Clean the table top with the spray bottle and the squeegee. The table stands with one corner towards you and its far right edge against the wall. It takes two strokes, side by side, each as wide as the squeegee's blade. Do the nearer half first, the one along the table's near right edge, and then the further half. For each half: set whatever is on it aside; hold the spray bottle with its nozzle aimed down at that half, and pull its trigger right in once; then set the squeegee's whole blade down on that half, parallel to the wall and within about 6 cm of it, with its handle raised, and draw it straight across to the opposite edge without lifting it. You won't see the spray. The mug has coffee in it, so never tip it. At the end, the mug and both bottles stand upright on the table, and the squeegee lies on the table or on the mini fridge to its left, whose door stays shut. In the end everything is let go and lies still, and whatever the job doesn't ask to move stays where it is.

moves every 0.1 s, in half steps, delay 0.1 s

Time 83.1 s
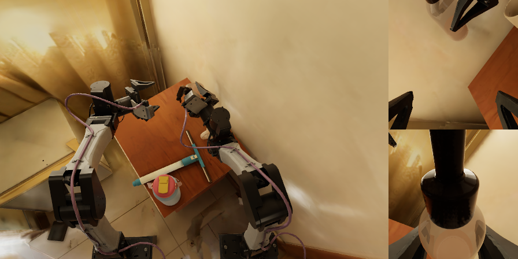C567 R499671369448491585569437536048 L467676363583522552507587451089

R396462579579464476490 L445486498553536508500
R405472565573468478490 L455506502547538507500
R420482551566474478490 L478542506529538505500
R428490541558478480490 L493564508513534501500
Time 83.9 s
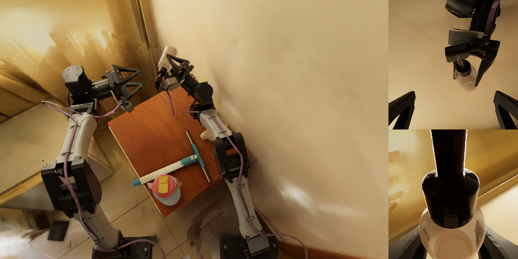C567 R476664391426457551551414502048 L458658367592504539491599512085

R479530513501496491490 L504582505463506492500
R484530512495498493490 L496586507460504493500
R488528509493500496490 L496590507458504492500
R491526508493500496490 L496590507458502492500
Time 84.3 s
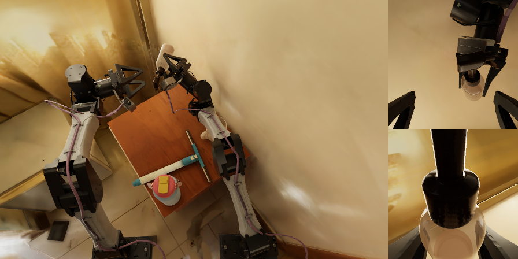C567 R474664392423456545548412496048 L461656367593503537490598518085

R492524509493500496490 L496592507456502493500
R492524509492500498490 L496592507456502493500
R492524509492500498490 L496592507456502493500
R494524510492500498490 L496592507456502493500
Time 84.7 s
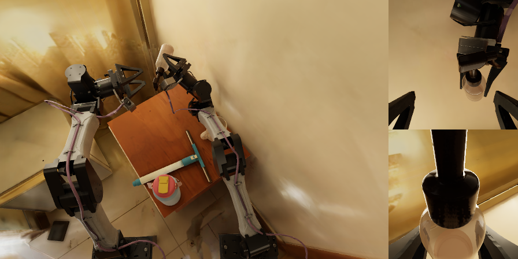C567 R473664392422456545548412496048 L461656367593502537490598519085

R494524510492500498490 L496592507456502493500
R494524510492500498490 L496592507456502493500
R494524510492500498490 L496592507456502493500
R494524510492502498490 L496592507456502493500
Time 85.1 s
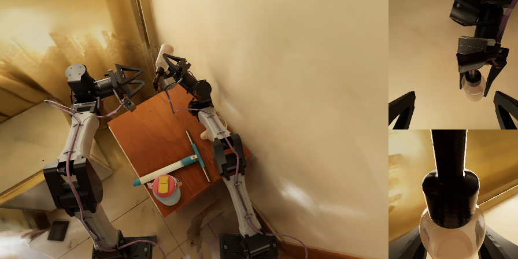C567 R473664392422456545547412496048 L461656367593503537490598519085

R495522509494502499490 L496592507456502493500
R496520507 L496592507454502492500
R496518507 L496592507454502492500
R496518507 L496592507454502492500
R496520507 L496592507454502492500
R496520507 L496592507454502492500
R496518507 L496592507454502492500
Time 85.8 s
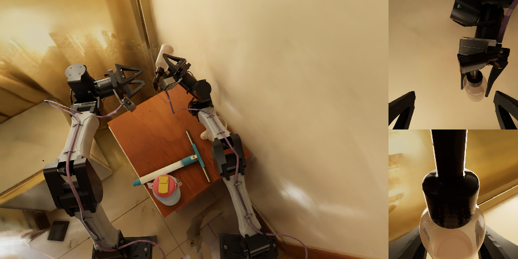C567 R473665392422457545547412497048 L461657367593503536490598519085

R496518507 L495586504457502491500
R496518507 L497566501463502492500
R496518507 L499540495471502495500
R496518507 L501528491475502495500
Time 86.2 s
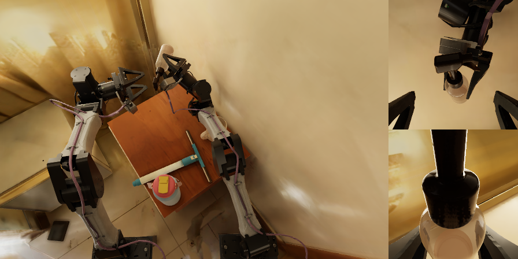C567 R473665392422457545547412497048 L460665369593504536492599510085

R496518507 L501526491477502496500
R496516507 L501524491480500495500
R497510505 L500524493480500495500
R500502504 L500524493480500495500
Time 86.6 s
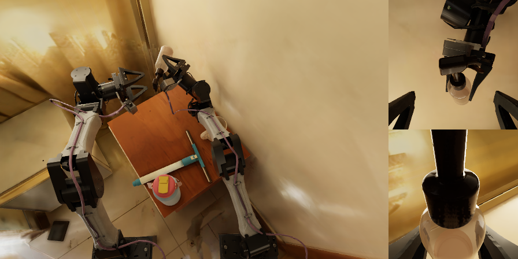C567 R472667393422458546546411499048 L460665369593505535492599508085

R502494504 L500524493479500497500
R503492502 L501526491479500497500
R505494503 L501526491479500497500
R503494502 L500524493481500496500
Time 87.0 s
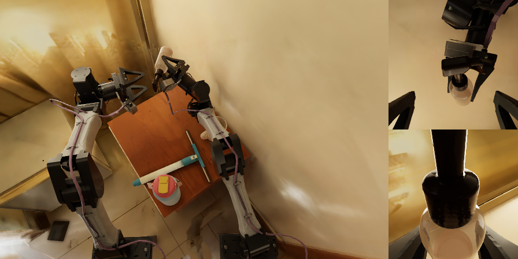C567 R472668393421459546546411499048 L460665369593505535492599508085

R505494503 L500524493481500496500
R503494502 L513526498481504496500
R505494503 L526532503479506497500
R505494503 L541536512479508497500
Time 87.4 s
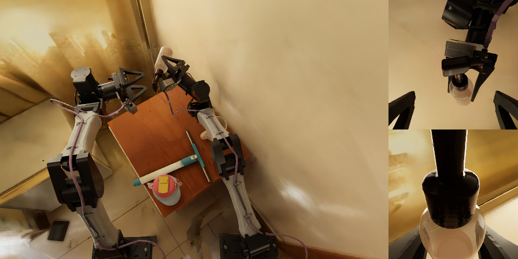C567 R472668393421459546546411499048 L461665369594504535492599508085

R503494502 L555538516480510498500
R503494502 L558536515480508498500
R503494502 L549534515479506497500
R503494502 L539528513479502497500
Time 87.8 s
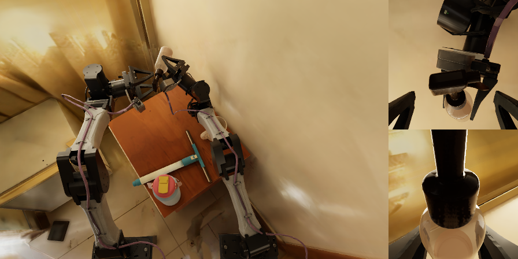C567 R472668393421459546546411499048 L468667371595504530493599509085

R503494502 L531524514480498498500
R505494503 L520520509482496499500
R503494502 L509518508484496500500
R503494502 L501518505484496500500
